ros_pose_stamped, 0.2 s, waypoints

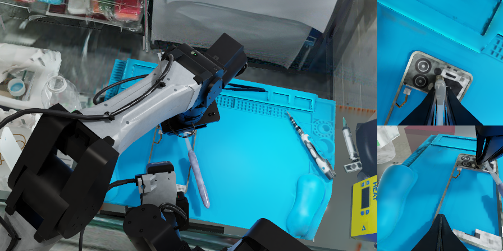R 317 37 21, 85 27 -45, 30 -95 -1, 0. L 447 -3 30, 24 7 -97, 39 -92 3, 12. Camera 0 3 852, 47 -2 -88, 12 -99 9
right_pose: {position: {x: 0.3170, y: 0.0368, z: 0.0212}, orientation: {x: -0.841, y: -0.126, z: -0.519, w: 0.084}}
right_gripper: {position: 0.0000}
left_pose: {position: {x: 0.4475, y: -0.0027, z: 0.0299}, orientation: {x: -0.972, y: -0.198, z: -0.124, w: 0.009}}
left_gripper: {position: 0.0122}

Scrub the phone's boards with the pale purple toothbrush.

right_pose: {position: {x: 0.3133, y: 0.0320, z: 0.0135}, orientation: {x: -0.847, y: -0.136, z: -0.507, w: 0.077}}
left_pose: {position: {x: 0.4486, y: 0.0482, z: 0.0242}, orientation: {x: -0.974, y: -0.197, z: -0.110, w: 0.028}}
left_gripper: {position: 0.0000}
